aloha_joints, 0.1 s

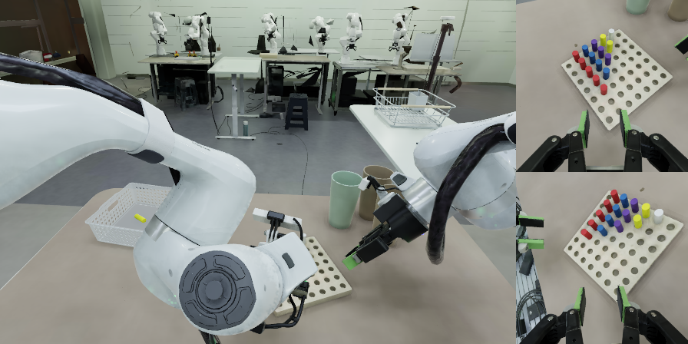R joints 57 -21 -42 -152 37 138 -69, 390 -194 100, -3 65 -76, 84 -40 -37, 45. L joints -21 -8 -38 -144 73 154 -108, 325 -31 100, 68 -19 -71, -26 -97 1, 43. Camera -87 -11 565, 88 4 -48, 5 -100 1
[-0.372, -0.142, -0.655, -2.517, 1.277, 2.694, -1.884, 0.49, 0.989, -0.374, -0.740, -2.646, 0.651, 2.406, -1.211, 0.51]

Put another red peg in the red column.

done
